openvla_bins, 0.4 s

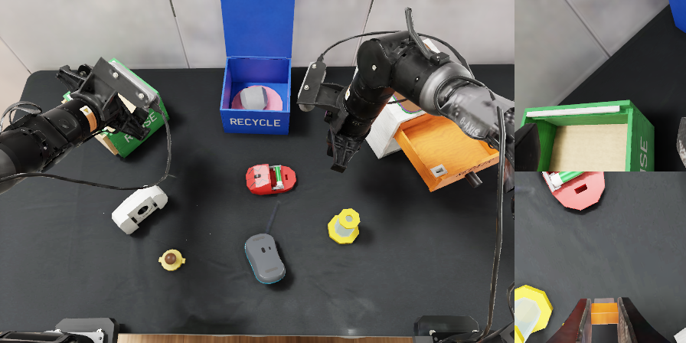R 138 -43 667, -12 43 89, 31 -84 45, 15. L -231 -145 673, 22 -49 84, 78 61 15, 78. Camera 718, -3 -44 -90

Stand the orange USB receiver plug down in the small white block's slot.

166 123 109 131 149 175 22 128 128 128 128 128 128 198
